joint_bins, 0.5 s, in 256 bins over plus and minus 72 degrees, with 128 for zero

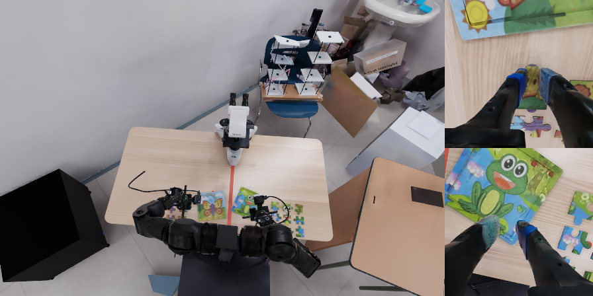R joints -17 42 -34 115 29 -29 -43, 197 -133 95, 49 11 -87, 23 -97 1, 20. L joints -28 -56 70 81 -14 -41 20, 206 211 35, 2 -23 -97, -100 -5 0, 11. Camera -101 25 1319, 46 3 -89, 7 -100 1

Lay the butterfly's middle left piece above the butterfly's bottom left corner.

128 128 128 128 128 128 128 58 119 122 142 81 177 130 53 13
